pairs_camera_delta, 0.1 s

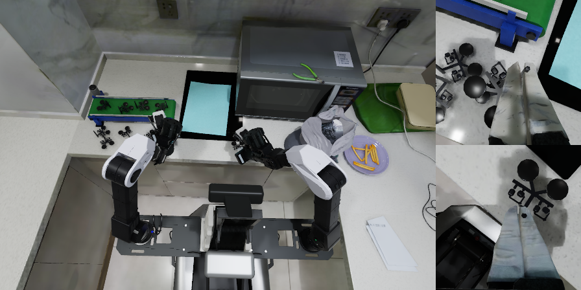R 95 20 991, -40 -10 91, 80 -52 29, 4. L -219 -72 1001, -19 -45 87, 96 -26 7, 4. Camera 970, 2 -46 -89

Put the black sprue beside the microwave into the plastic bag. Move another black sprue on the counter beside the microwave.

R: position x=+7 y=-3 z=-4 rotation rx=+0.0 ry=+0.4 rz=+0.8 grip=-4 | L: position x=+5 y=+2 z=+1 rotation rx=-0.5 ry=+0.1 rz=+1.4 grip=-4
